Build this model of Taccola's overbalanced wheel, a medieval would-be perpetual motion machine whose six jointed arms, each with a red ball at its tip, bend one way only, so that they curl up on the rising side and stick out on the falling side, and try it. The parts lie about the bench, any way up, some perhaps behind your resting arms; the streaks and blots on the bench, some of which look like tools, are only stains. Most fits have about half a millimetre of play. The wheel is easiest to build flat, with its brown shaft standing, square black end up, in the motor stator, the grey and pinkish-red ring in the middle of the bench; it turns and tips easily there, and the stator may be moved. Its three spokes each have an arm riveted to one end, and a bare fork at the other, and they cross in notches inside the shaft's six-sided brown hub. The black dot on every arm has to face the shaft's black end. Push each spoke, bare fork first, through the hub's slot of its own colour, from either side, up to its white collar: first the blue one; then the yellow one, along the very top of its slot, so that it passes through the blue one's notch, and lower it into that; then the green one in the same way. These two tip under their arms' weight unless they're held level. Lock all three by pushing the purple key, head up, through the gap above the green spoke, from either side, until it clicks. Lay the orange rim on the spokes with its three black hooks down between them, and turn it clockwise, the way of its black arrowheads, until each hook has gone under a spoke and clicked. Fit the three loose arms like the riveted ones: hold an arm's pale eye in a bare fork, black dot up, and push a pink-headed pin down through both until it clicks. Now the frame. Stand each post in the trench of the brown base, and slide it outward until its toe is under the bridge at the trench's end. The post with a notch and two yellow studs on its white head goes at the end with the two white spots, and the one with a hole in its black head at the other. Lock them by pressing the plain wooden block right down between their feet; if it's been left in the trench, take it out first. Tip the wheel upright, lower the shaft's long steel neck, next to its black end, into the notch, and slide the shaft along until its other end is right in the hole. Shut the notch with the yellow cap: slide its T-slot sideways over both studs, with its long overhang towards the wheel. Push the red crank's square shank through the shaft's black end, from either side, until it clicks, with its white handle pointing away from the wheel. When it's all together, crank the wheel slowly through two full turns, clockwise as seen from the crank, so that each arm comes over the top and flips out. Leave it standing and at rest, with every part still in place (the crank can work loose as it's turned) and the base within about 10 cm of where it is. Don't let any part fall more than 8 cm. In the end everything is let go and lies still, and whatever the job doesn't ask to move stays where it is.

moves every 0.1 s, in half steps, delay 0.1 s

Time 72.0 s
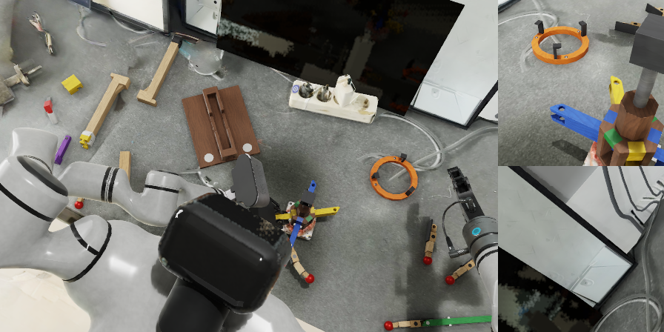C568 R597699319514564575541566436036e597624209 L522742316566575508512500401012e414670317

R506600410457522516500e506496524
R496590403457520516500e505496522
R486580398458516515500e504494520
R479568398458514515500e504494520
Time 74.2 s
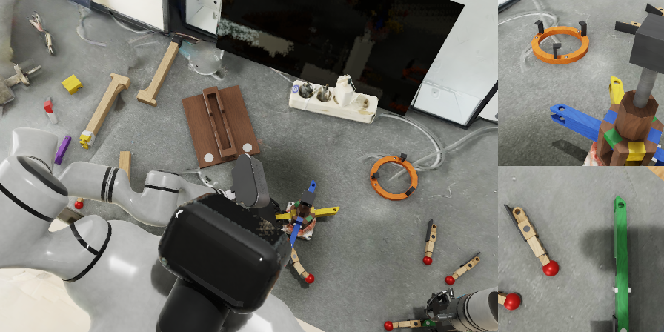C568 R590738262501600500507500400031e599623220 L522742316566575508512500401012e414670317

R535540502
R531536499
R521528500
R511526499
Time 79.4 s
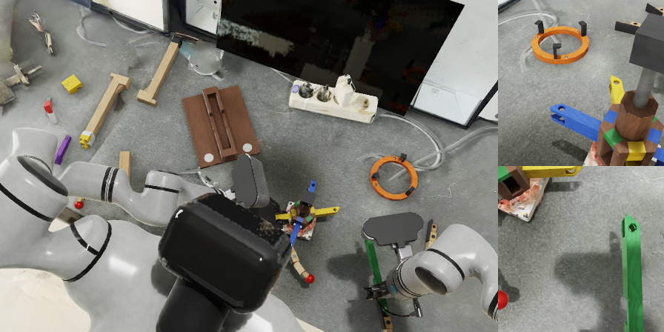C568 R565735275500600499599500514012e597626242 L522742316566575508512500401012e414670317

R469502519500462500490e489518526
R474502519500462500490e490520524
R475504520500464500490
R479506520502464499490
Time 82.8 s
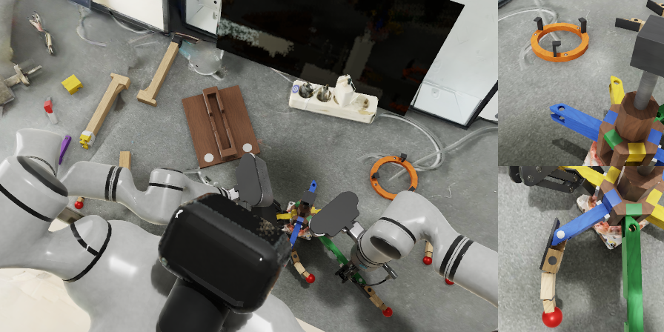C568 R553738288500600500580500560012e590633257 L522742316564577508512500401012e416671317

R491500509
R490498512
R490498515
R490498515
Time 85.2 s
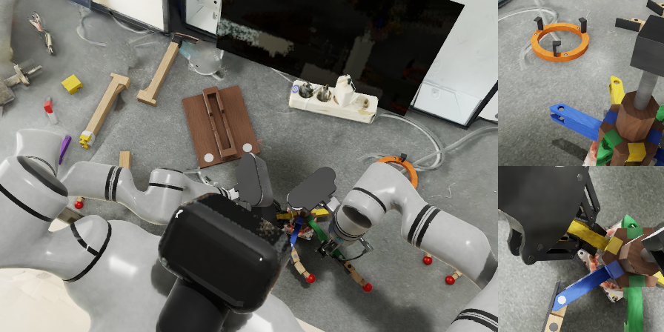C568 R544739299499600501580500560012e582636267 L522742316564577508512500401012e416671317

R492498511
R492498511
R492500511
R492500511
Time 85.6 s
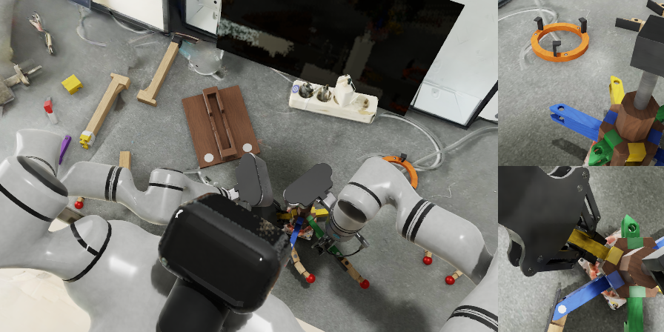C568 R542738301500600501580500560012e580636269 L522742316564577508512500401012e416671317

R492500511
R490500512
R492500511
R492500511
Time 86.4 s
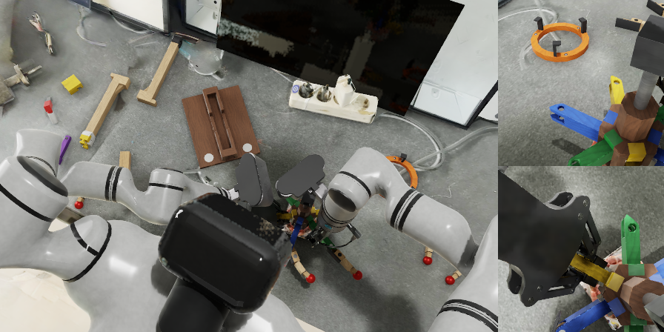C568 R539739305499600501580500560012e577637272 L522742316564577508512500401012e416671317

R494500510
R496500505
hold
hold
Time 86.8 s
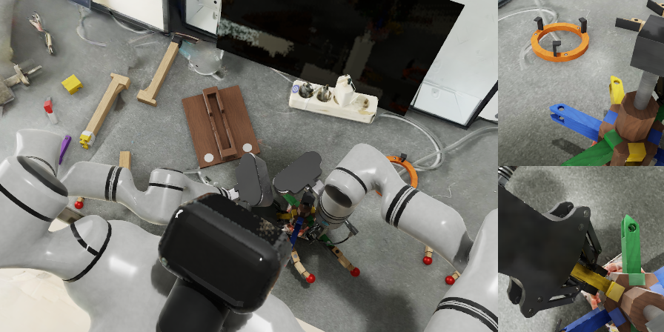C568 R538739307499600501580500560012e576637273 L522742316564577508512500401012e416671317

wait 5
R500500500500500500514
hold
hold
R500500500500500500491
R500500500500500500489
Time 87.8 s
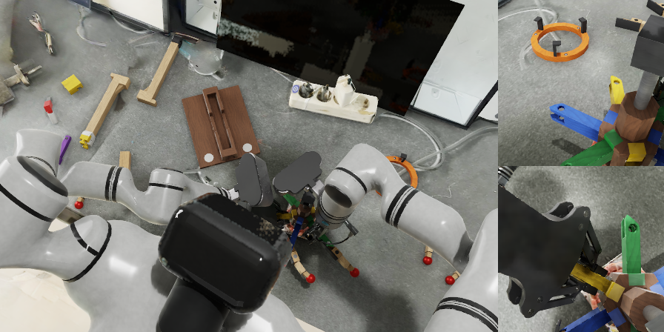C568 R538739307499600501580500560022e576637273 L522742316564577508512500401012e416671317

R500500500500500500493
hold
hold
hold
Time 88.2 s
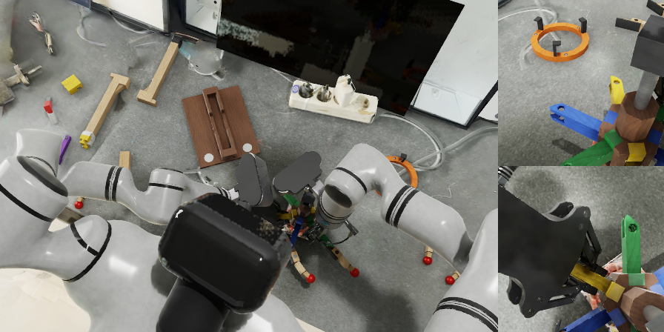C568 R538739307499600501580500560014e577637272 L522742316564577508512500401012e416671317

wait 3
R499500503512500510500
R497500504524500519500
R503502501527502522500
R503504501530502522500
R503504501530500522500
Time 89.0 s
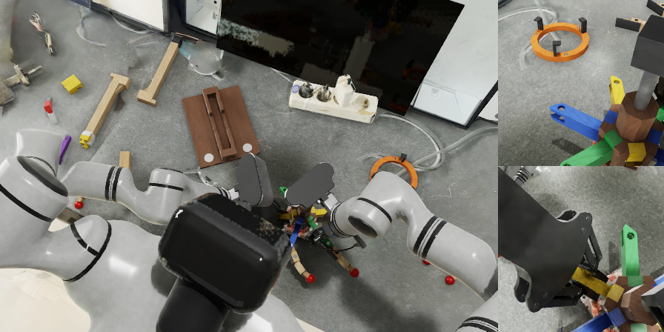C568 R537739308487598517579500561014e585639261 L522742316564577508512500401012e416671317

R503502501528500523500
R503502501528502523500
R501502502530504522500
R501502497530502522500
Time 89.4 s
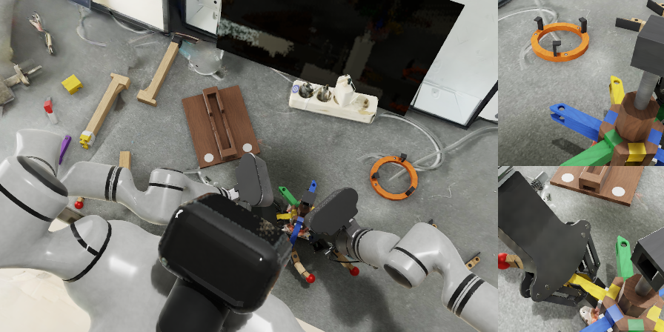C568 R537739309471588538579500561014e593643242 L522742316564577508512500401012e416671317

R501502497528502523500
R502500504519504519500
R499498507511504512500
R498498505506500503486
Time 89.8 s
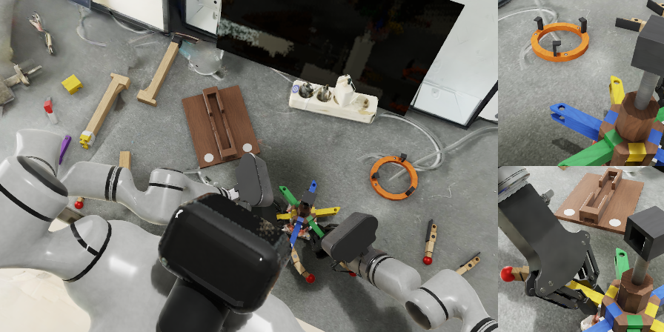C568 R536739309460576552579500561014e594644231 L522742316564577508512500401012e416671317

R500498504503500501486
R497498504501500502489
R497498504500500500489
R499498503502500499489e499504494
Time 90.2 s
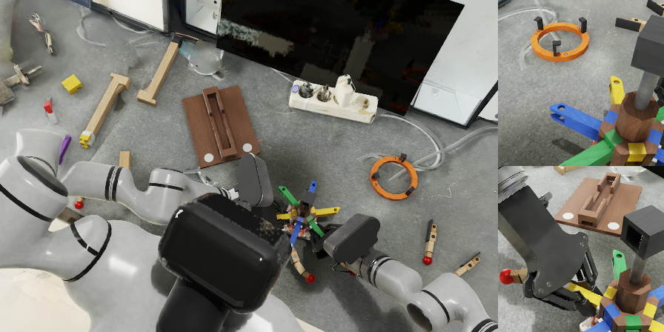C568 R536739309460575553580500561012e594644231 L522742316564577508512500401012e416671317

hold
hold
hold
hold
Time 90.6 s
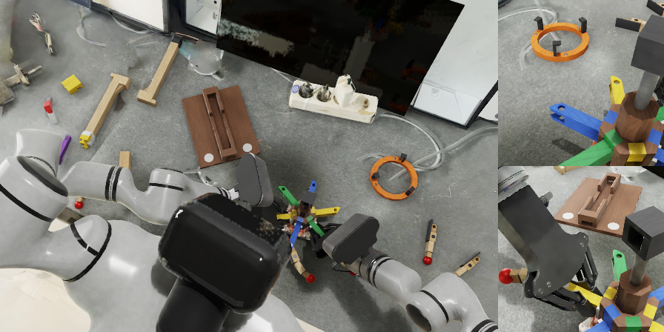C568 R536739309460575553580499561012e594644231 L522742316564577508512500401012e416671317

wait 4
R497496504497500499490
R496496505496500497490
R495496507497500495490
R492496506497500495490
R496502505
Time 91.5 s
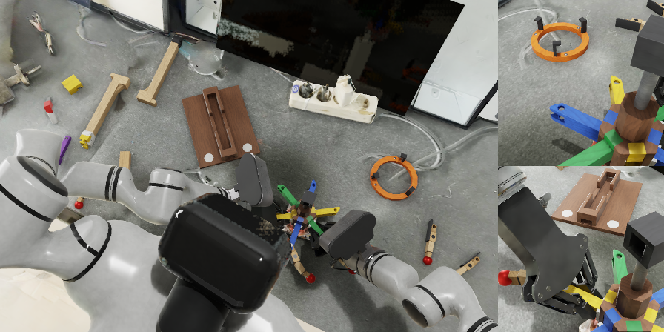C568 R536739310462577552580499560012e594645230 L522742316564577508512500401012e416671317

R496506502
R498510501
R498512501
R500512500
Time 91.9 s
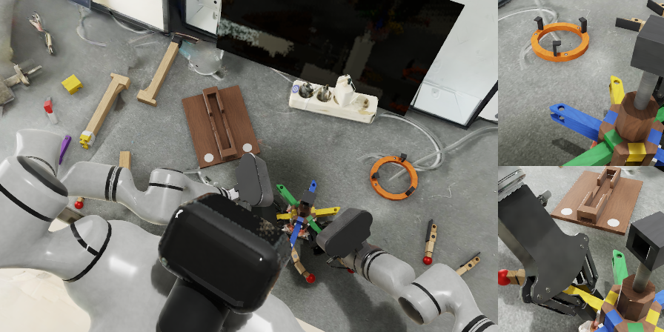C568 R535740310463577551580499560012e593647231 L522742316564577508512500401012e416671316

R500510500
R499510498
R499512498
R500508500
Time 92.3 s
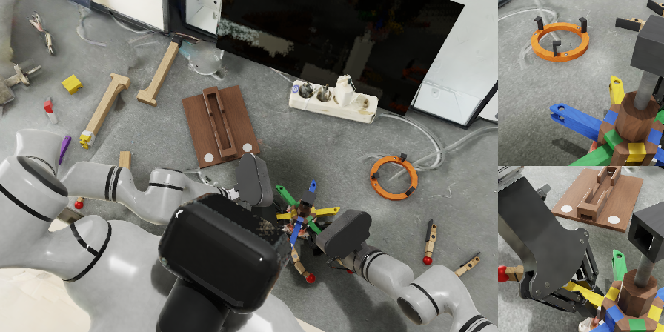C568 R535742310463577551580499560012e593648231 L522742316564577508512500401012e416671316

R500504500
hold
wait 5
L497502499500500500514
L497502499500500500512
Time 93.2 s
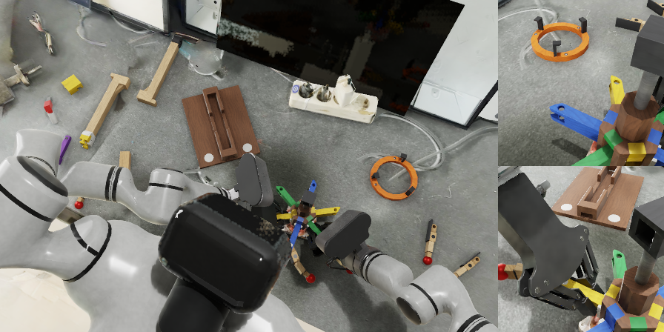C568 R535742310463577551580499560012e592648231 L522742316564577508512500401013e416671316

L500500500500500500509
L505494502
L505494502
L505492502
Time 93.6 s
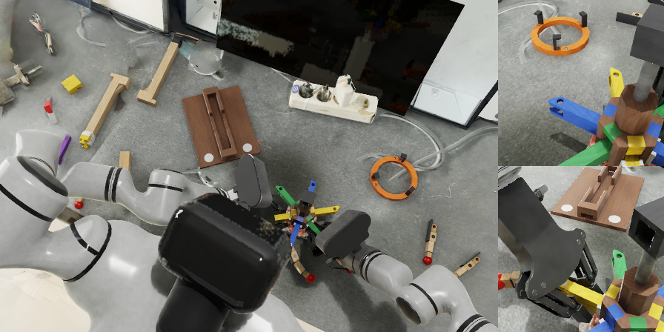C568 R535742311462577551580499560012e592648231 L521743315563577508512500401022e416671316

L505492502
L505492502
L507492501
L487468498
L466446496
L443456503490494494513
L431476512481486490513
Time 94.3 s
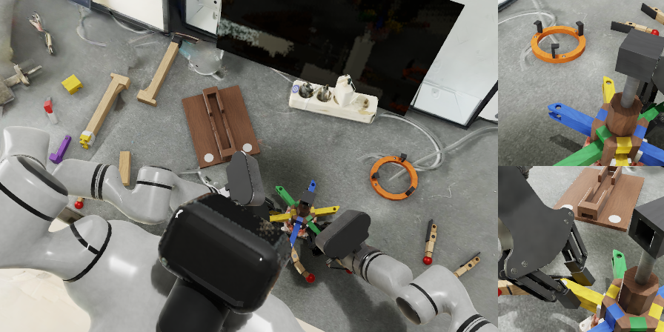C568 R535742310462577551580499560012e592648231 L517736314564576506512498401025e410668316

L442488515485486492509e429458481
L446492513488488495500e441458484
L439490512488488495500
L427496516489490497500
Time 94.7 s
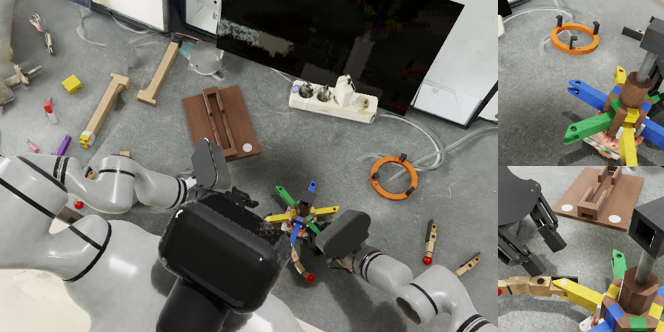C568 R535742310462577551580499560012e592648231 L505734317567574504521486403036e397659314

L449496511494494497500
L447498515496492500500
L440496514493492499500
L428500518493490499500
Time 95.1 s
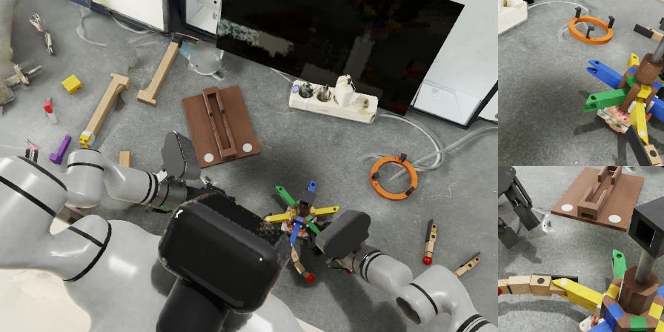C568 R535742310462577551580499560012e592648231 L493734319568573504527480406036e388648314

L450500517497492499500
L450500513496494500500
L441496513495494498500
L428500523496492502500
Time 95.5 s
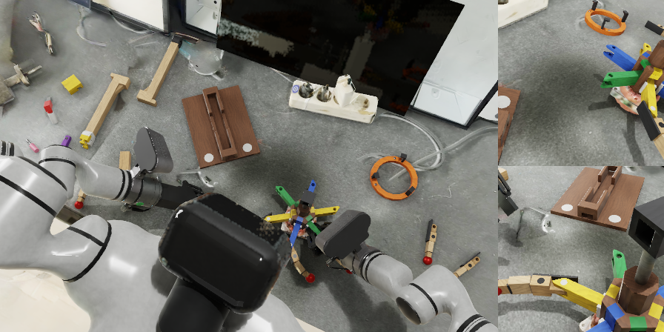C568 R535742310462577551580499560012e592648231 L480734321568573504532475409036e384637315

L455498517497494499500
L455498517497494499500
L443496517497492499500
L430500522496490502500e492466493
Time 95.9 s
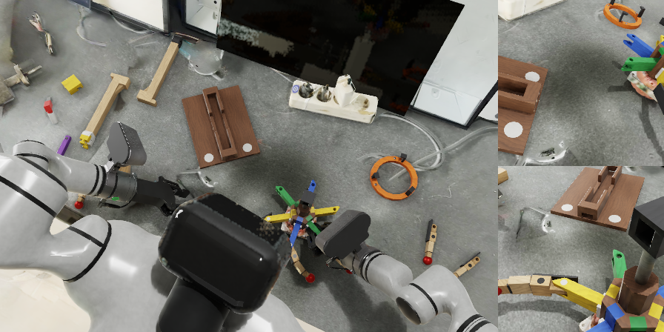C568 R535742310462577551580499560012e592648231 L468735324567574505537473411036e383629317

L455498513498494501500
L453500509501496502500
L444498514497492499500
L430504517496490502500
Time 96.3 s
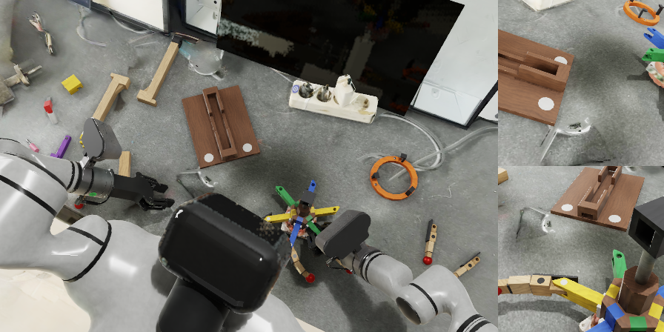C568 R535742310462577551580499560012e592648231 L456735327566575508543471415036e382624316

L456500512
L456500510498494501500
L443500512496492502500e490492481
L432502516497490504500e487492475
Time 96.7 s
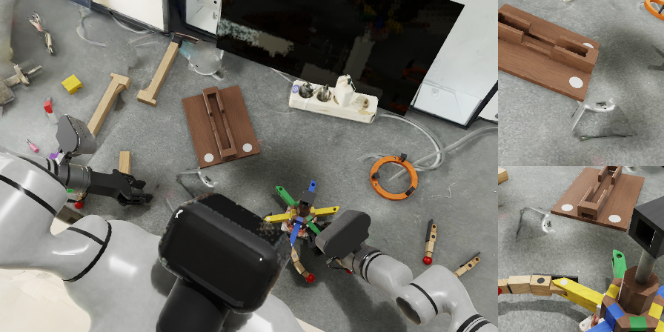C568 R535742310462577551580499560012e592648231 L446736330564576510548470417036e382621316

L455502506
L456502507498494501500
L445500511496490502500
L432504514497488504500
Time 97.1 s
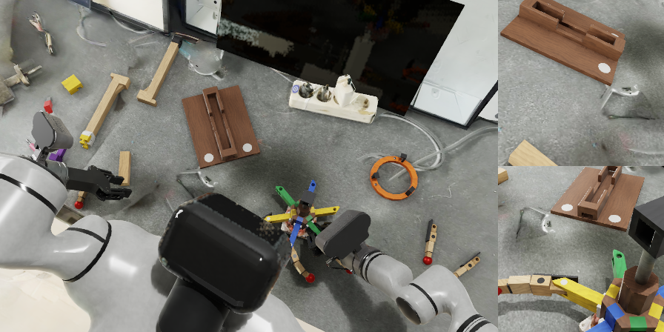C568 R535742310462577551580499560012e592648231 L432738333561578513555471422036e380620312

L457500509499492503500
L457502509499490503500
L446502513499488503500
L432506514498486505500e490506478
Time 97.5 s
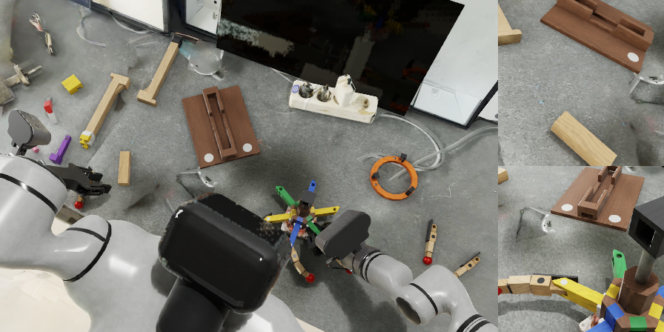C568 R535742310462577551580499560012e592648231 L420738336557580518562472427036e379620311

L461502507499490503500e492506481
L457504505500488504500
L445506511501484506500
L433506515502482508500
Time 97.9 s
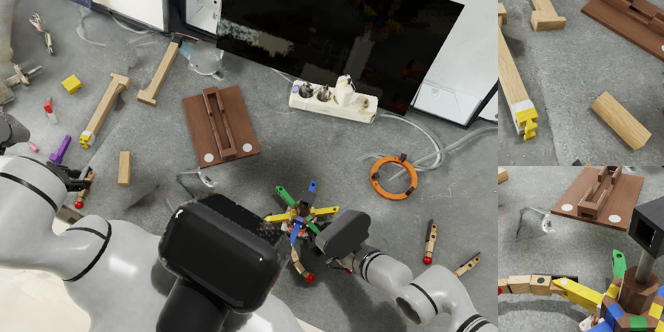C568 R535742310462577551580499560012e592648231 L408740339551583523570475433036e378621308

L462502509501488502500
L464502510502484504500
L461504512504482507500
L456506507503482510500
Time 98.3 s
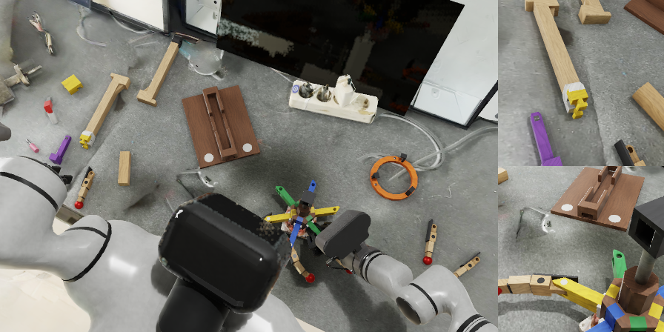C568 R535742310462577551580499560012e592648231 L398741342545585529578479441036e377621305

L469502505501486506500
L476500506503486505500
L480500509506484506500
L483502502504486507500e493494470
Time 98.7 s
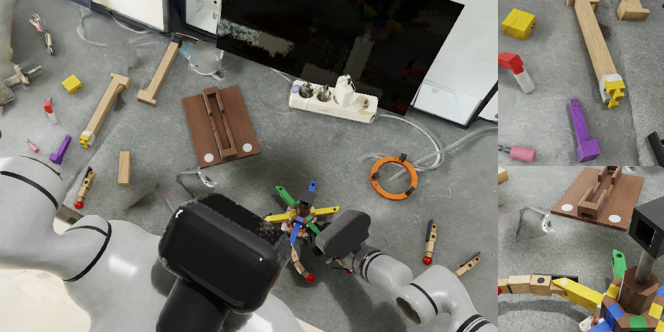C568 R535742310462577551580499560012e592648231 L389742344534587537586487451036e376620302

L487502500503488505500
L490502498503490505500
L496502497501494502500
L496500502505486504500
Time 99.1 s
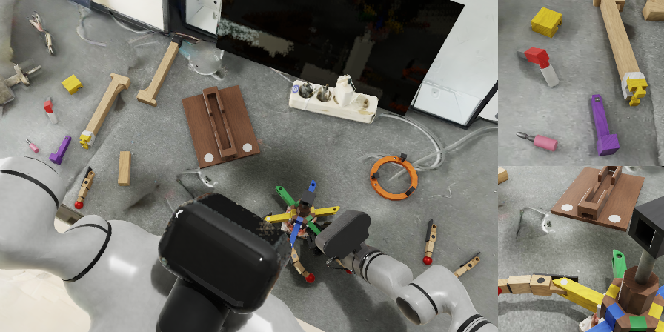C568 R535742310462577551580499560012e592648231 L386742345526587541591492458036e375619296

L491500505510478510500
L493502495507478510500
L494504489502486504500
L503502494
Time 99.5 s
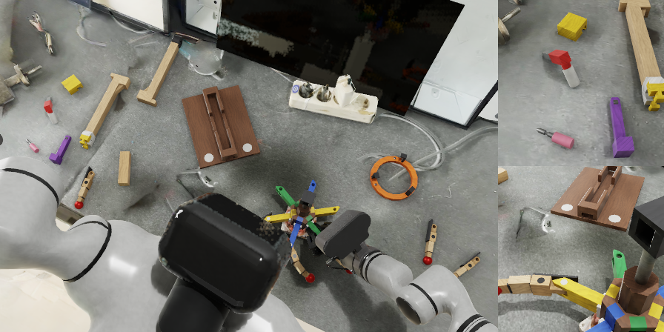C568 R535742310462577551580499560012e592648231 L384742345515586548595501469036e374620288

L505500502
L506498503
L506498503
L506498503
L506498503
L506498503
L506498503
L506498503
L505498502
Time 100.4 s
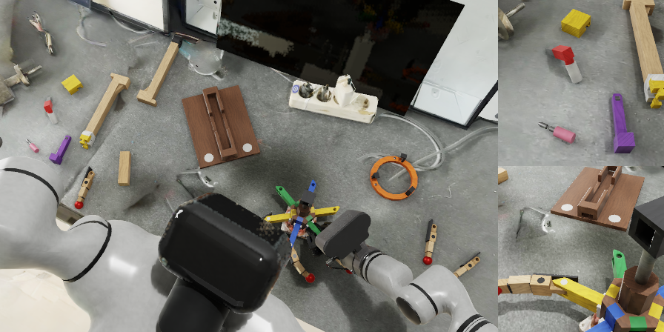C568 R535742310462577551580499560012e592648231 L383742345515586548595500470036e374620286

L505500502
L504500503
hold
hold
hold
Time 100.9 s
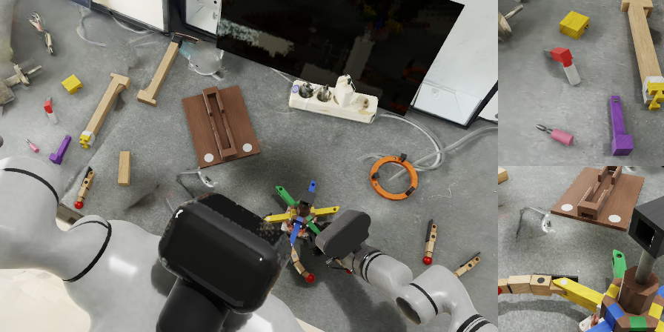C568 R535742310462577551580499560012e592648231 L384742345515586549595500470036e374621287

hold
L508508519
L513516534498500501500
L518514538
L512516527
L505520518
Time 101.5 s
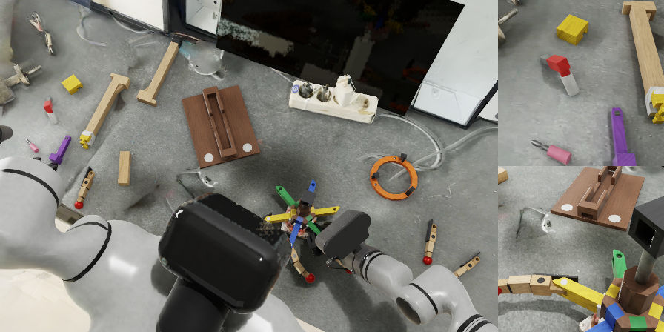C568 R535742310462577551580499560012e592648231 L386745351515586548595500470036e375623290

L505518513
L507514512
L504508507
L502508504
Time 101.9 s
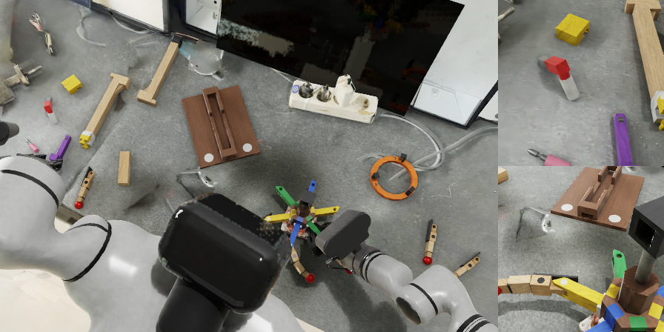C568 R535742310462577551580499560012e592648231 L387748354515586548595500470036e375626293

L502510504
L503514505
L503514505
L503508505497500499464
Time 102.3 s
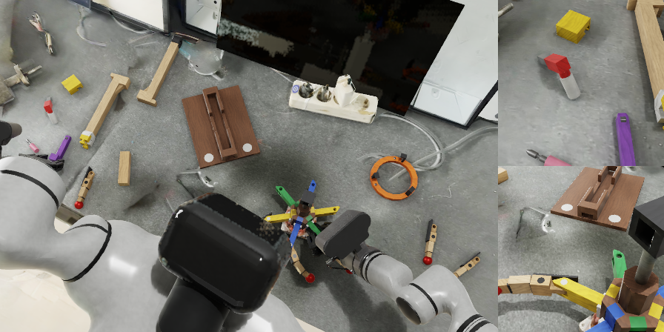C568 R535742310463577551580499560012e592648231 L387750355515587548595500470036e375628294

L503502501497500499464
L498496505501502502478
L499498503500500500484
L499500498500500500484
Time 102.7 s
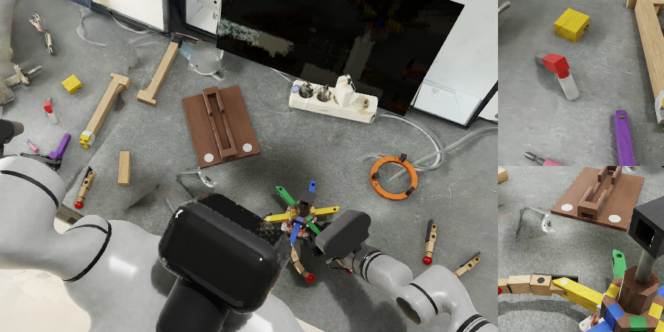C568 R535742310463577551580499560012e592648231 L388751355515587547595500470017e376629295

L500500500500500500484
hold
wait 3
L501474502502502499490
L501450502
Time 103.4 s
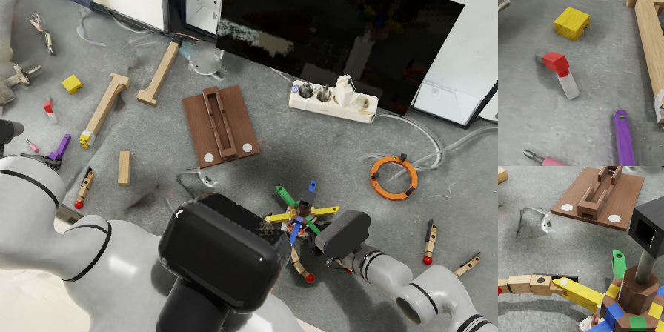C568 R535742310463577551580499560012e592648231 L388750355515587547595500470017e376627295

L503442501506518503490
L510448497508532507490
L527452495508536507490
L539452497510536506490
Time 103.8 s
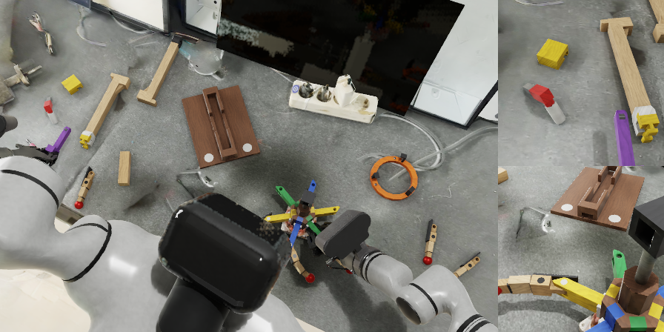C568 R535742310463577551580499560012e592648231 L391739355521585548590503456017e375619295

L550458496508536507490
L556464495506534508490
L541476496505522504490
L540482494505518504490
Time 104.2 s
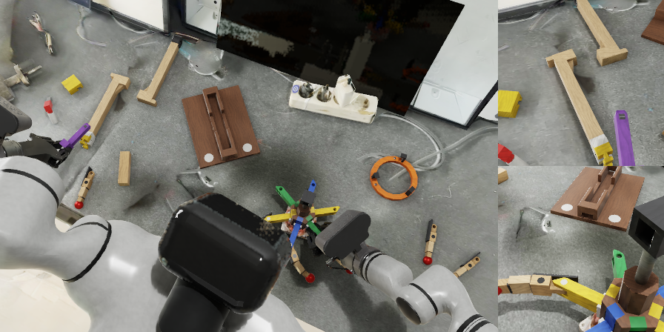C568 R535742310463577551580499560012e592648231 L402731355529583547576510436017e375612295

L553480492504524507490
L558478494503524505490
L554482496504522507490
L563484496504524507490
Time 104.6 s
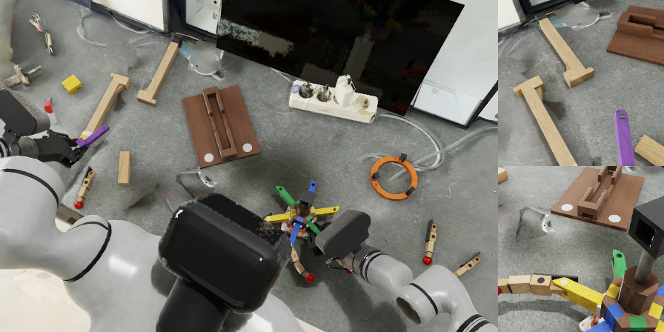C568 R535742310463577551580499560012e592648231 L412727353533583544565514425017e376610295

L570484494504524507490
L538490500503514505490
L542492498502514504490
L554492494503520505490
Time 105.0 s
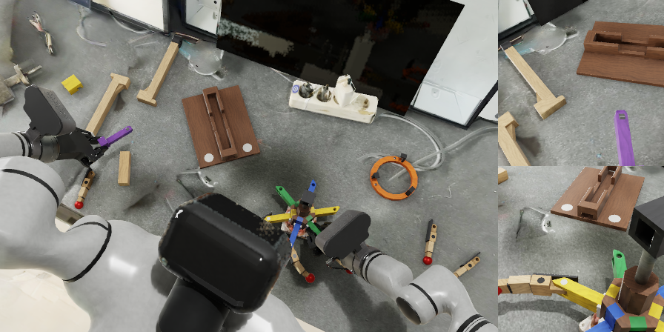C568 R535742310463577551580499560012e592648231 L424725353535584542553518417017e376609296

L577486495505526504490
L543492500503516505490
L547498502502516504490
L558504503501522506490
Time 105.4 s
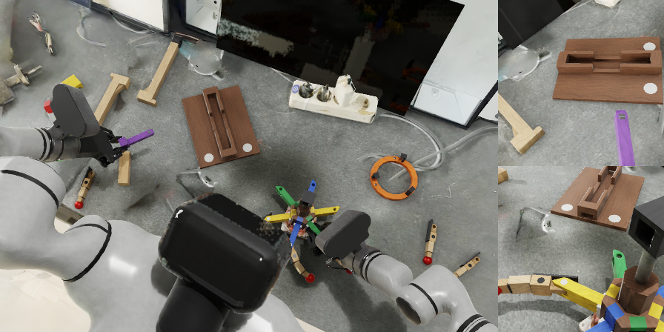C568 R535742310463577551580499560012e592648231 L435723352538584538541521411017e377611301

L577496509503526505490
L575498512503526505490
L575500510503526505490
L576500511503524505490
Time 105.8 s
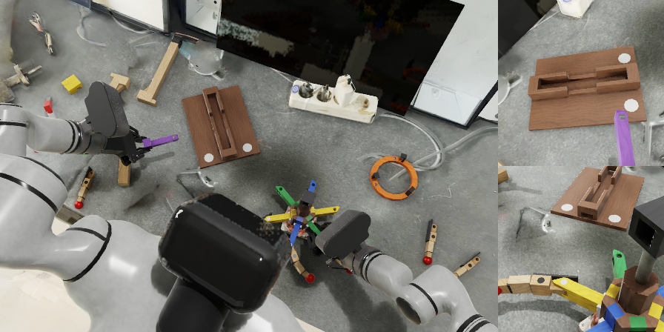C568 R535742310463577551580499560012e592648231 L448724352540586532525523406017e380613312

L553498506501516502490
L553496501501516502490e531502549
L562498496500520504490
L580492500502524504490
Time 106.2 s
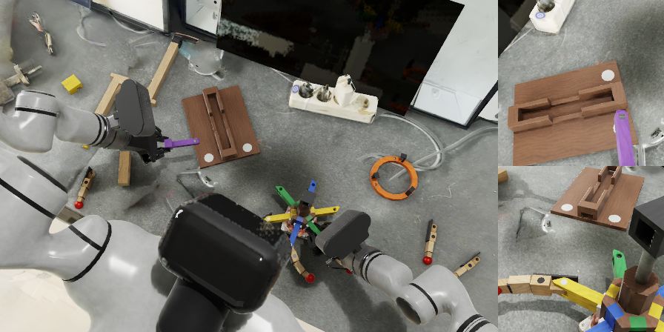C568 R535742310463577551580499560012e592648231 L460725353541587526512523404017e386615323

L555494498500516500490
L551492489498516501490
L558492481498520505490
L576486477499524503490
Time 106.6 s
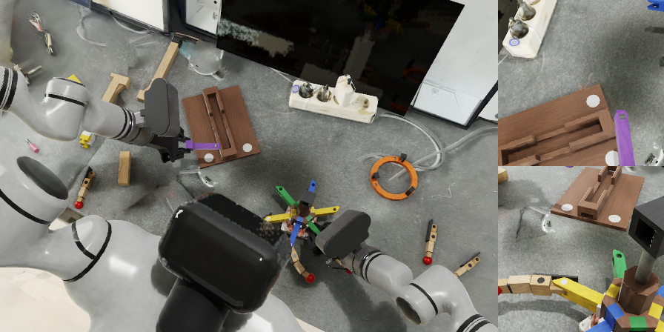C568 R535742310463577551580499560012e592648231 L471724351542589520499523403017e395615333

L551490484498516501490
L548496488496518502490
L560502486496524505490
L569494486496524500490
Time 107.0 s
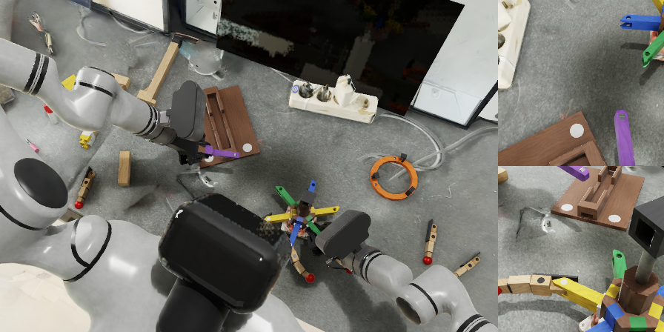C568 R535742310463577551580499560012e592648231 L481723348541590512484520403017e405614340

L569498486494528501490
L571506489493530504490e570506528
L562498492495520498490e535526515
L549508481488520499490
